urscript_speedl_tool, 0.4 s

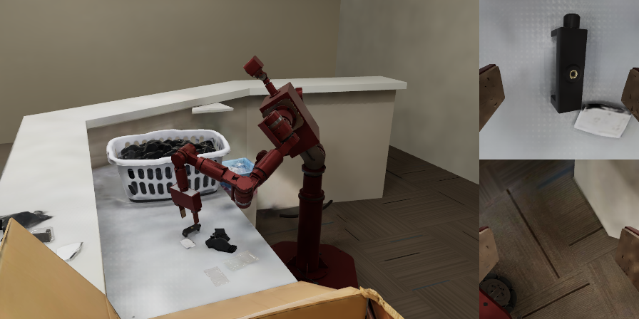R 51 1199 2590, -30 95 6, 16 -1 99, 74. L -213 854 1611, 11 99 12, 74 0 -67, 74. Base. Camera 933, 0 34 94, 100 0 0

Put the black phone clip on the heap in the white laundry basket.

speedl(in_tool([0.000, 0.000, 0.000, 0.00, 0.00, 0.00]), a=5) # right
rq_move(0) # right
speedl(in_tool([-0.004, -0.008, 0.114, 0.00, 0.00, 0.00]), a=5) # left
rq_move(0) # left
set_base([0.000, 0.000, 0.000])
